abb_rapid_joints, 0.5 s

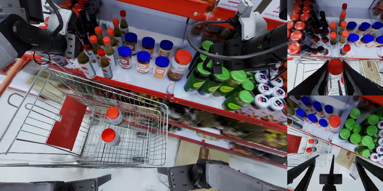R joints -12 78 97 -84 -7 -12, 277 -269 311, 45 2 -89, 2 -100 -1, 98. L joints -5 96 86 -38 10 11, 454 161 232, 64 -24 -73, -34 -94 1, 32. Camera 61 -9 583, 45 -11 -88, -12 -99 6
T_ROB_R: MoveAbsJ [-11.7,77.6,97.2,-83.8,-6.5,-11.6], vmax, fine, tool0;
T_ROB_R: g_MoveTo 98.2;
T_ROB_L: MoveAbsJ [-4.8,96.2,86.3,-38.4,10.3,10.6], vmax, fine, tool0;
T_ROB_L: g_MoveTo 32.3;

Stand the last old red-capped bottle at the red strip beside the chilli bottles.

T_ROB_L: MoveAbsJ [-7.2,107.8,100.5,-34.3,9.6,9.1], vmax, fine, tool0;
T_ROB_L: g_MoveTo 0.0;
